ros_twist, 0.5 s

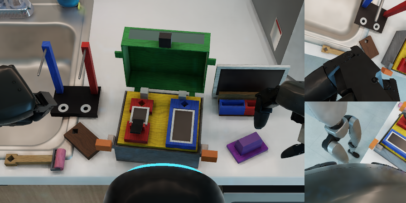R 266 -175 145, -33 53 -78, 83 55 3, 54, tips -43 49 122, -43 112 117, -61 44 48. L 295 232 149, 16 -13 -98, 33 -93 17, 0, tips 35 86 117, 35 91 113, 60 45 48. Camera -114 -2 757, 59 3 -81, 4 -100 -2

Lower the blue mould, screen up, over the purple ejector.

right_twist: {linear: {x: 0.040, y: 0.091, z: -0.028}, angular: {x: -0.13, y: -0.29, z: 0.60}}
right_gripper: {position: 0.078}
right_thumb: {thumb_x: 0.000, thumb_y: -0.019, thumb_z: -0.001}
right_index: {index_x: -0.005, index_y: 0.014, index_z: 0.000}
right_middle: {middle_x: 0.000, middle_y: 0.000, middle_z: 0.000}
left_twist: {linear: {x: 0.000, y: 0.000, z: 0.000}, angular: {x: 0.00, y: 0.00, z: 0.00}}
left_gripper: {position: 0.000}
left_thumb: {thumb_x: 0.000, thumb_y: 0.000, thumb_z: 0.000}
left_index: {index_x: 0.000, index_y: 0.000, index_z: 0.000}
left_middle: {middle_x: 0.000, middle_y: 0.000, middle_z: 0.000}
